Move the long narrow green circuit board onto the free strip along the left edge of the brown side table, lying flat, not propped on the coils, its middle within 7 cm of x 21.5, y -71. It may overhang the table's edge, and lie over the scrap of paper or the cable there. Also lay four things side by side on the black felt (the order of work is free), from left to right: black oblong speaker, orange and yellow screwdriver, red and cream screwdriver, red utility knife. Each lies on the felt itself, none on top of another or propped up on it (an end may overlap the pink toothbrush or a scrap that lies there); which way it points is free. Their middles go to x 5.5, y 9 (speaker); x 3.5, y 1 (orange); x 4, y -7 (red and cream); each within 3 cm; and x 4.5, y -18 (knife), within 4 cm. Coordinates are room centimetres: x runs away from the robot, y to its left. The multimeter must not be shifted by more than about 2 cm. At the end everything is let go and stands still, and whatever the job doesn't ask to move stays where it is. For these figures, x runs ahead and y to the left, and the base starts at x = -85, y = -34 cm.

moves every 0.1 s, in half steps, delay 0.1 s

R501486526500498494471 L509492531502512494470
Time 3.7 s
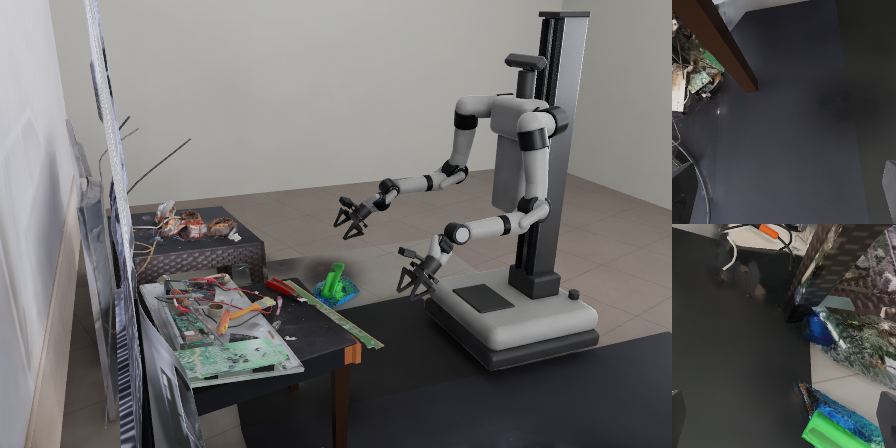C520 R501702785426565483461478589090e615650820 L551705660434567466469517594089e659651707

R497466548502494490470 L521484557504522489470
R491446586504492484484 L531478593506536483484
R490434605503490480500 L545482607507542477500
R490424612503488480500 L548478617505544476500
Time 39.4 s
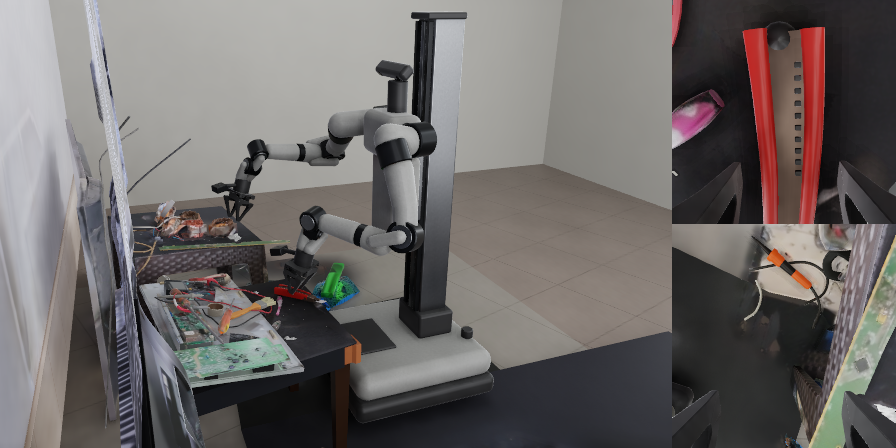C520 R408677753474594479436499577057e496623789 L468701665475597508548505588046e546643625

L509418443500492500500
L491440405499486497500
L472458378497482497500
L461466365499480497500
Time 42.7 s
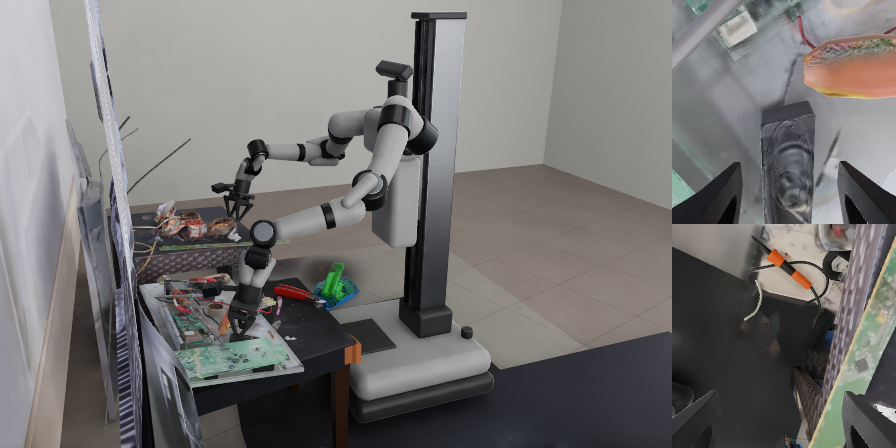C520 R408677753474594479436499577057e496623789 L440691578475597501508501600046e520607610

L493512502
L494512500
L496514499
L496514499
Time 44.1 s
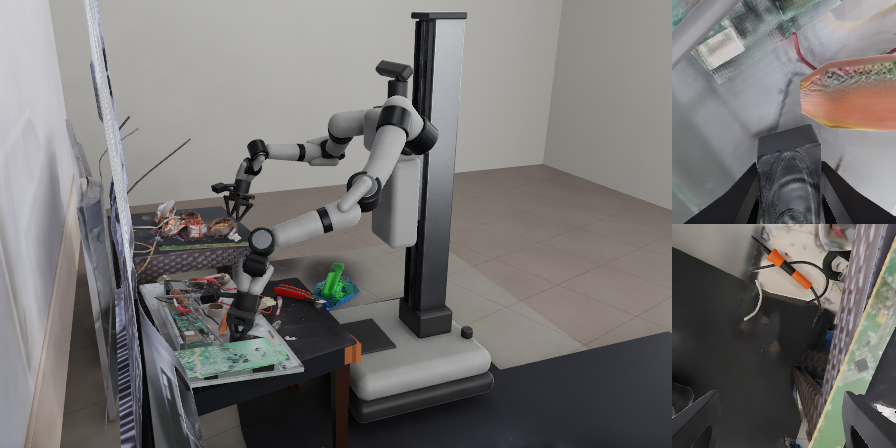C520 R408677753474594479436499577057e496623789 L438695579474597503508499600027e517609613

L501498498500500500474
L501500498500500500474
L502472511
L503444525
L510436519
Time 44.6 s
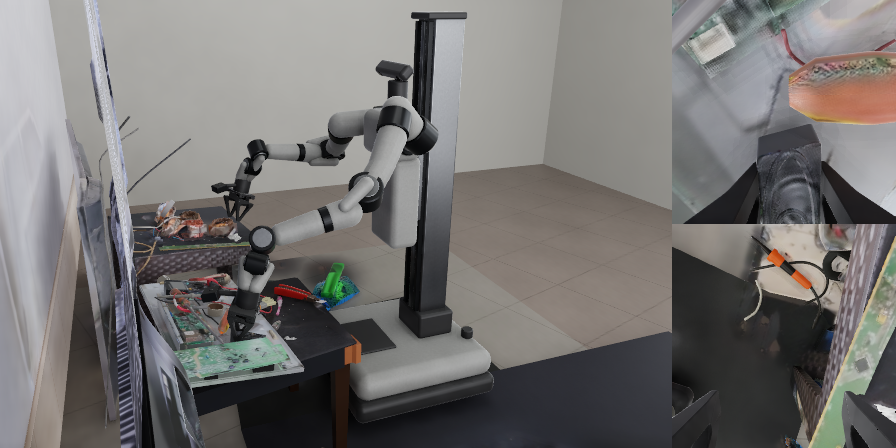C520 R408677753474594479436499577057e496623789 L438693581475597504508498600027e519608611

L516442504
L517472496
L508492495
L504502500
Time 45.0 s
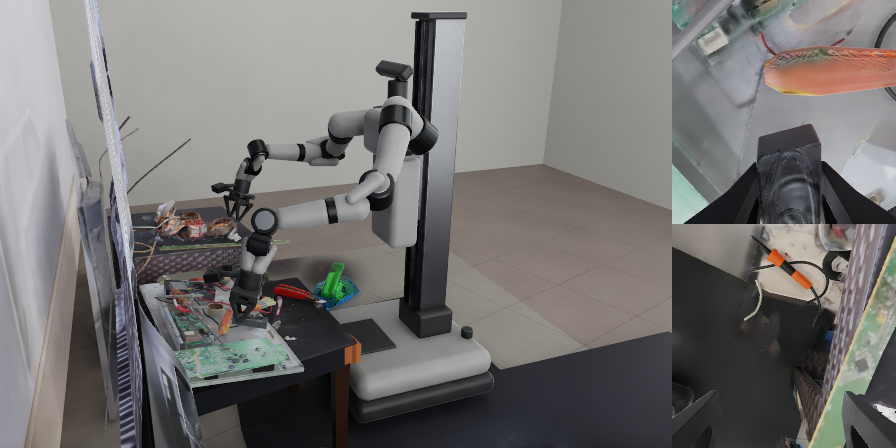C520 R408677753474594479436499577057e496623789 L440683583474596503508499600027e525606606

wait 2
L534504513500506496490
L564504524500512494490
L606512530502516490490
L638522527501518485490
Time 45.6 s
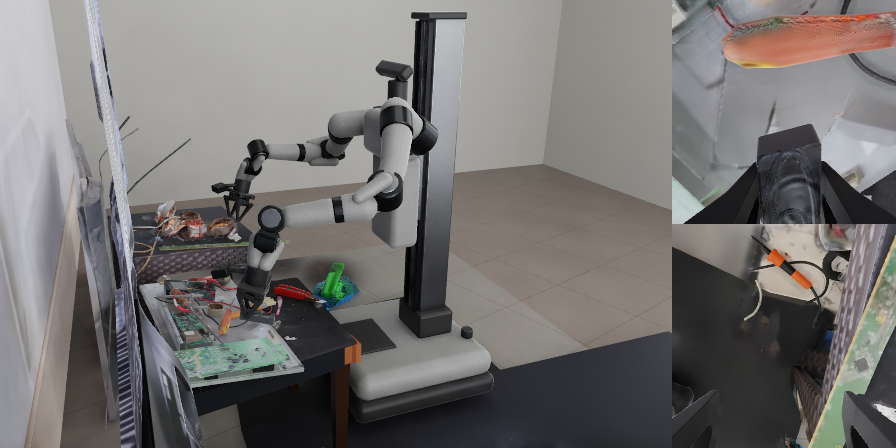C520 R408677753474594479436499577057e496623789 L446683588475597505515498599027e532605603

L649532529500518483490
L643536529500518483490
L629544532499518487490
L621550531499518487490
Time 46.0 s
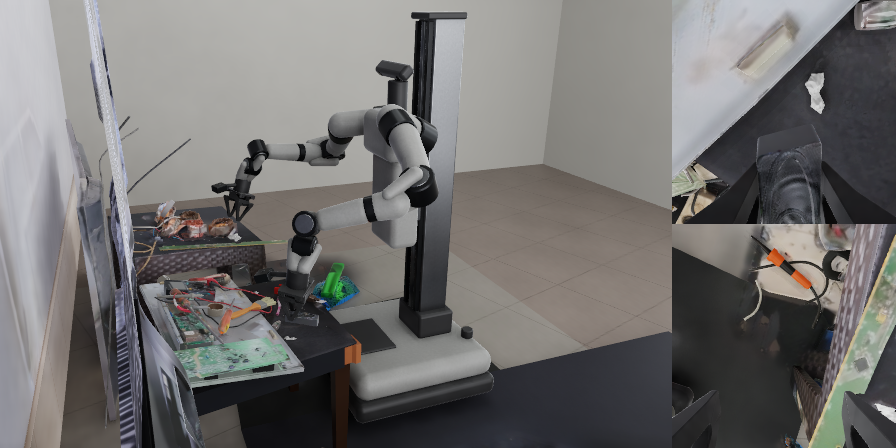C520 R408677753474594479436499577057e496623789 L474689596487599509528495596027e550600597

L576564518501512492490
L536574505
L505556498
L497538507
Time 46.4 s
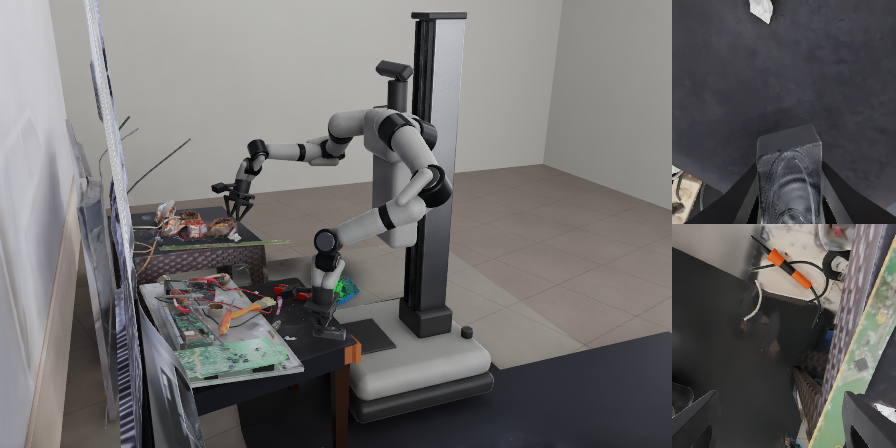C520 R408677753474594479436499577057e496623789 L490702599494599509533493594027e556600596

L492516505
L495506502
L497502497
L497500497
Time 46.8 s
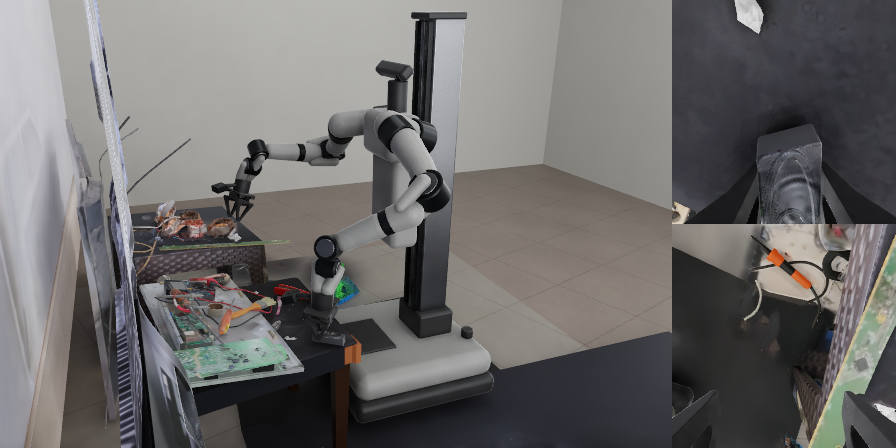C520 R408677753474594479436499577057e496623789 L489706599493599510534493594027e556603597

hold
hold
L498500499500500500520
L499500502500500500520
L499500502500500500517
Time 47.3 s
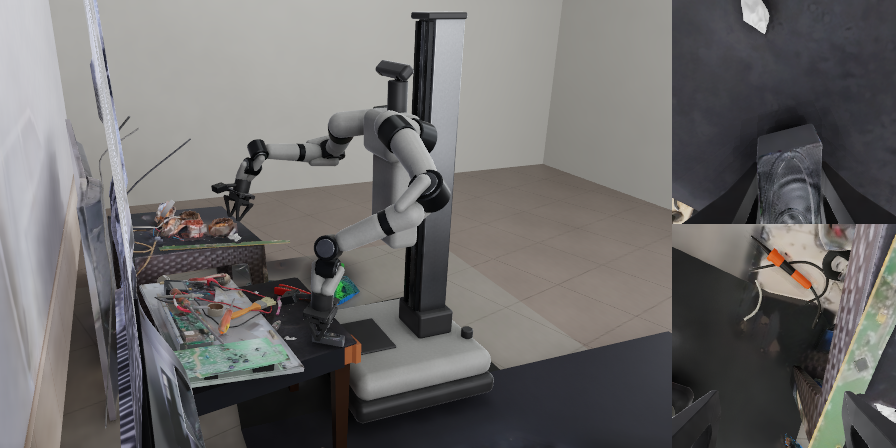C520 R408677753474594479436499577057e496623789 L489706599493599509534494594035e556603597

hold
hold
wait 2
L501470496
L504440495
